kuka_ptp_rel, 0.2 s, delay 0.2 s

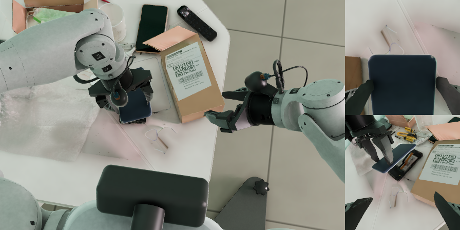R joints -65 -19 49 -120 70 44 24, 347 -83 205, 17 74 -65, 78 -51 -37, 82. L joints 19 -41 3 -97 4 -22 -69, 350 117 103, -18 -26 -95, -39 91 -17, 81. Camera 3 -36 1105, 32 5 -95, 16 -99 0

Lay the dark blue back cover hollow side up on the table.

R: PTP_REL {A1 -1.66, A2 0.20, A3 -0.77, A4 0.75, A5 -2.51, A6 -6.03, A7 2.89}
L: PTP_REL {A1 1.02, A2 1.98, A3 -1.10, A4 1.60, A5 -6.86, A6 -1.45, A7 0.40}
L: GRIP(66.4)
